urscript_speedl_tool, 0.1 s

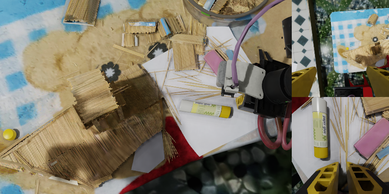R 184 741 166, -41 91 6, 15 1 99, 13. L -291 451 28, -13 89 43, 96 0 28, 94. Camera 756, 0 98 21, 100 0 0

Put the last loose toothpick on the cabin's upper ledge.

speedl(in_tool([-0.003, 0.015, 0.008, 0.00, 0.00, 0.00]), a=5) # right
rq_move(217) # right
speedl(in_tool([0.000, 0.000, 0.000, 0.00, 0.00, 0.00]), a=5) # left
rq_move(0) # left
